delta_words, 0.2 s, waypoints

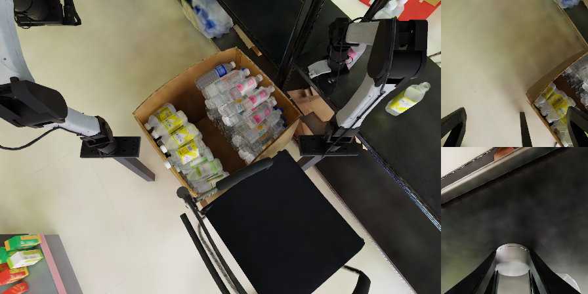R 452 814 578, 28 96 2, -17 3 99, 31. L -455 520 559, -3 88 48, 100 2 3, 98. Camera 829, 0 94 33, 100 0 0

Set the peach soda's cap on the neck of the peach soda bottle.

R right 0 tipaway 0 close 5 L right 0
